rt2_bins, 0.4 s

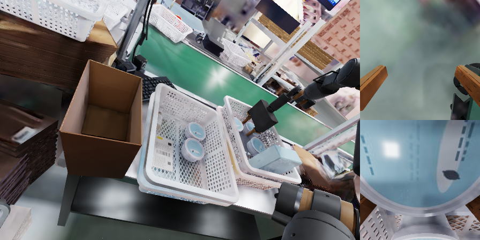R 393 -911 109, 4 -5 -100, -79 61 -6, 72. L 269 410 -401, 21 -1 -98, 0 -100 1, 72. Base. Head -49 54. Camera 330 -30 509, 33 -73 -60, -58 -66 48

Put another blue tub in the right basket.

0 131 144 178 129 129 128 0 128 128 128 128 128 128 0 128 128 128 128 128
